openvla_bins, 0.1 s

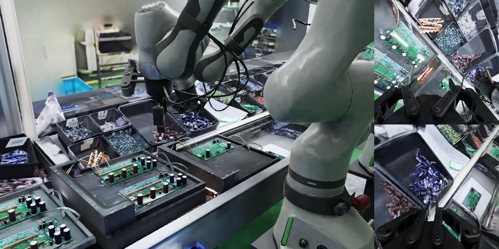R 23 -32 1278, 21 66 72, 98 -11 -18, 18. L -74 -8 986, 2 75 66, 2 -66 75, 88. Camera 521, 0 -93 -36

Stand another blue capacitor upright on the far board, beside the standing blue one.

129 131 130 132 127 134 53 128 128 128 128 128 128 255
